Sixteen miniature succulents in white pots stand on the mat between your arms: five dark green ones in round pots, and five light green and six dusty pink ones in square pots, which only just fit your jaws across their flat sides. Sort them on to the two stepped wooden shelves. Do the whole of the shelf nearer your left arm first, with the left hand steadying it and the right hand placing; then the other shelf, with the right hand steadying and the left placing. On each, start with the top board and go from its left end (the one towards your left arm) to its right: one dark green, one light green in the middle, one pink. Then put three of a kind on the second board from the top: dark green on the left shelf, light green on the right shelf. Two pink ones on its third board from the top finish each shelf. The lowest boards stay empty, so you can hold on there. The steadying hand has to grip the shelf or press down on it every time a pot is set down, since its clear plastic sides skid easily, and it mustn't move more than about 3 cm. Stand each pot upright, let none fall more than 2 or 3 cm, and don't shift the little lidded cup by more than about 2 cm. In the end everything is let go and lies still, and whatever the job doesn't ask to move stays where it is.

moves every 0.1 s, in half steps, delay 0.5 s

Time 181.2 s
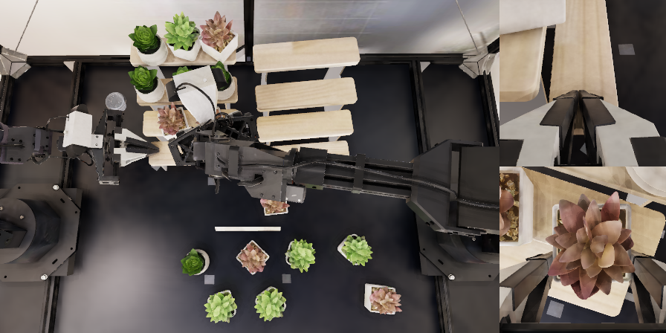C578 R478649305484587546595500533050 L447664299592539502502501400000

L493516489494502505500
L495516488494500505500
R502502502500500500514 L495516488496500504500
R500502502500500500509 L495516488497500506500
R500502502500500500507 L495516488495502507500
R502498496 L493516489495500507500
R497494492 L493516491497500506500
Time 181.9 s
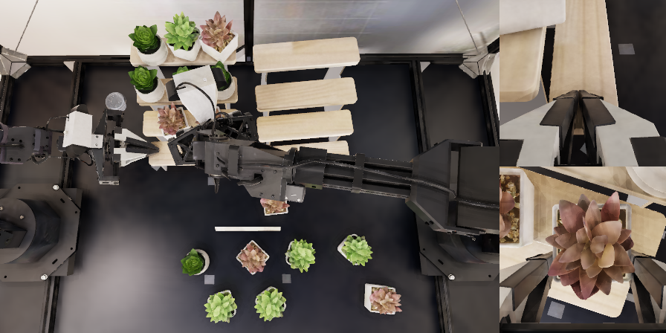C578 R478649305484587546595500532050 L447664299592539502502501400000

R499494494 L495516488495500507500
R495480492 L495516488495500507500
R491468489 L493516491495500507500
R491454487 L493516489497500506500
R491446485 L493516491497500506500
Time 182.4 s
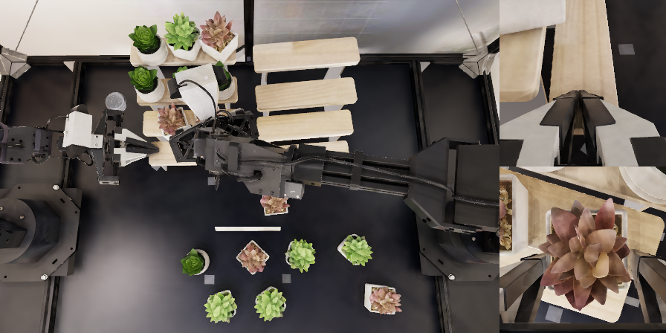C578 R479650307485587546595500531057 L447664299592539502502501400000

R495438484 L491510491493500507500
R499430486 L489502493490498505500
R509430483500488504500 L483488489492498505500
R516432478500480504500 L479476486
R539450468500458502500 L480470478498502504500
R563470460498440502500 L482468474498504504500
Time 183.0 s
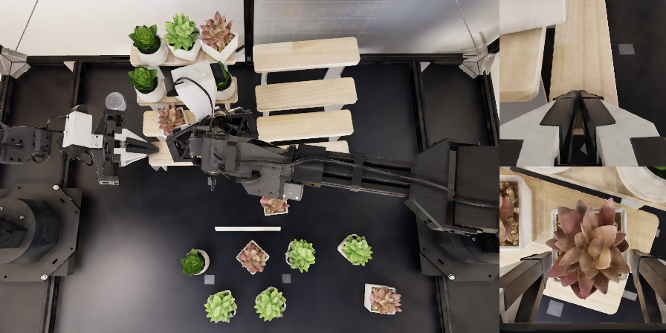C578 R479645305487588546595498531057 L447664299592539502502501400000

R583488461496428502500 L501474448497526508500
R596502467496422502500 L520480426497546512500
R610518476498422504500 L540490402502566518500
R616526478501424508500 L550494389506576520500
R614524474504434518460 L552502383510580521540
